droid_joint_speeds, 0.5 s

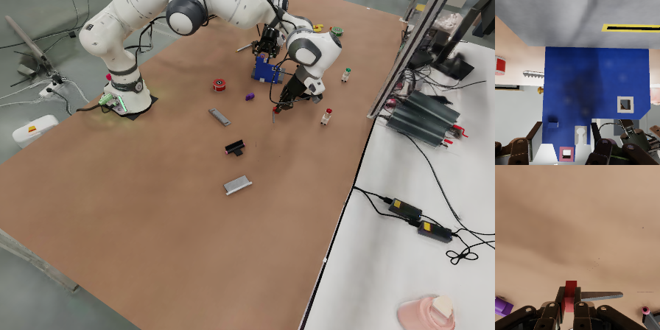R joints 15 53 11 -64 -10 92 -1, 601 -292 84, -36 -19 -91, 47 -88 0, 14. L joints -16 36 -31 -123 -141 133 -1, 399 -48 117, 25 -94 -23, 97 26 -2, 55. Camera 859 -1163 863, -24 55 -80, 88 47 6

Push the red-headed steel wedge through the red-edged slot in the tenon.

[-0.26, -0.41, 0.24, -0.69, 0.26, 0.43, -0.49, 1.00, 0.00, 0.00, 0.00, 0.00, 0.00, 0.00, 0.00, 0.83]
